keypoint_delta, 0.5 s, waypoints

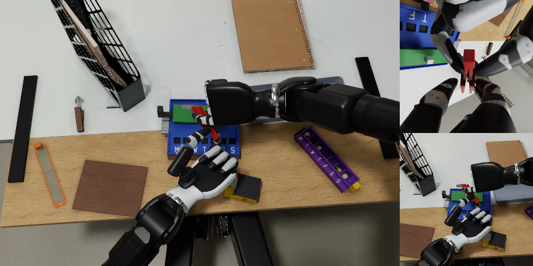R -2 706 374, -65 69 32, -75 -52 -40, 24, tips 7 50 210, 13 90 203, -3 54 137, -25 64 135, -47 75 135. L 24 694 333, 9 -50 86, 74 61 28, 7, tips 9 64 194, 17 125 183, 25 88 133, 47 95 126, 69 106 120. Camera 891, 0 91 42, 100 0 0

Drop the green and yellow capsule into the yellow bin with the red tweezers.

R500500500486491492514510507t498508499i499496499 L500500500496496498506504501t500501500i500500500
